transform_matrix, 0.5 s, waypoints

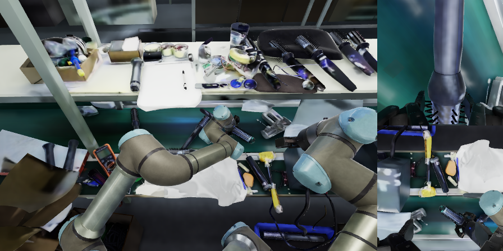R 372 -367 427, 47 0 -88, -1 100 -1, 88. L 729 -258 90, 38 -37 -85, 65 -54 53, 57. Camera -48 -27 997, 67 4 -74, 4 -100 -2
right matrix: -0.882 -0.010 0.472 0.372 -0.014 1.000 -0.005 -0.367 -0.472 -0.011 -0.882 0.427; gripper: 0.088
left matrix: 0.655 0.653 0.381 0.729 0.755 -0.538 -0.374 -0.258 -0.040 0.532 -0.846 0.090; gripper: 0.057

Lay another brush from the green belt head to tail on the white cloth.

left matrix: 0.278 0.816 0.507 0.618 0.954 -0.173 -0.245 -0.185 -0.113 0.552 -0.826 0.108; gripper: 0.017
